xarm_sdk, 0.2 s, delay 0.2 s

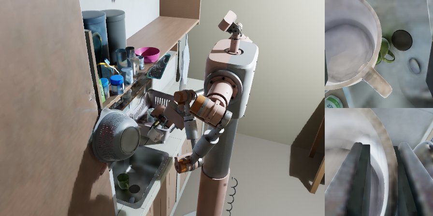R 384 94 411, 26 93 -24, 93 -18 33, 9. L 283 99 453, 43 -9 -90, -86 25 -44, 46. Camera -158 1287 1452, 31 -77 -56, -93 -37 0
right.set_servo_cartesian([384.4, 94.3, 410.7, 126.1, -66.0, 130.6])
right.set_gripper_position(100)
left.set_servo_cartesian([282.9, 98.8, 452.7, -154.1, 1.6, -105.3])
left.set_gripper_position(496)

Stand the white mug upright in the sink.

right.set_servo_cartesian([383.1, 92.4, 407.6, 125.6, -65.1, 130.4])
right.set_gripper_position(0)
left.set_servo_cartesian([284.9, 97.8, 457.8, -153.3, 1.6, -105.7])
left.set_gripper_position(481)
